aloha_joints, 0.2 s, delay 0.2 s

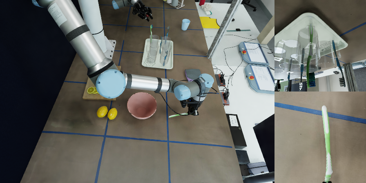R joints 70 -56 51 -68 126 -165, 721 -625 62, 1 -8 -100, -20 98 -8, 6. L joints -20 -96 -107 -163 -66 153, 435 187 214, 68 -57 -47, 67 74 7, 42. Camera 403 -1121 985, -3 57 -82, 100 7 1
[-0.351, -1.670, -1.871, -2.844, -1.160, 2.677, 0.48, 1.230, -0.977, 0.884, -1.179, 2.198, -2.883, 0.07]

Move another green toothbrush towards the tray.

[-0.351, -1.670, -1.871, -2.844, -1.160, 2.677, 0.48, 1.197, -1.034, 1.017, -1.222, 2.178, -2.978, 0.00]
